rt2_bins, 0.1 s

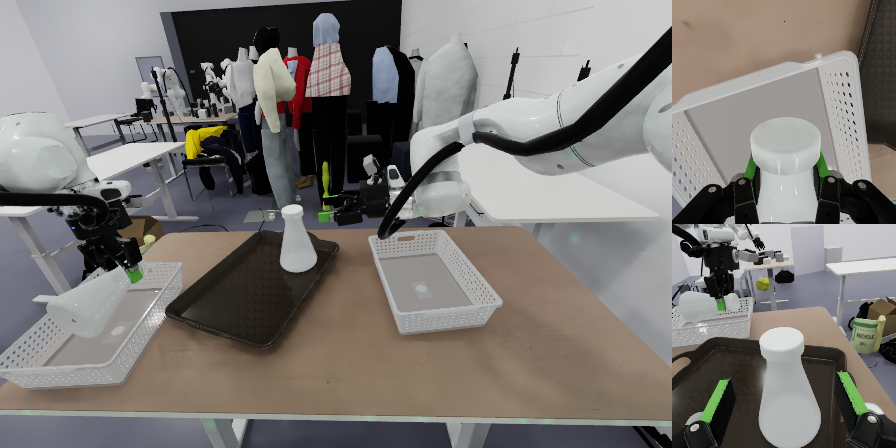R 655 32 171, 6 99 -11, 100 -6 -1, 89. L 489 463 97, -5 -14 -99, -20 -97 15, 49. Camera -15 -41 496, 88 5 -48, 3 -100 -5

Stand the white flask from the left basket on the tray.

0 128 128 128 128 128 128 0 127 119 141 121 118 121 227
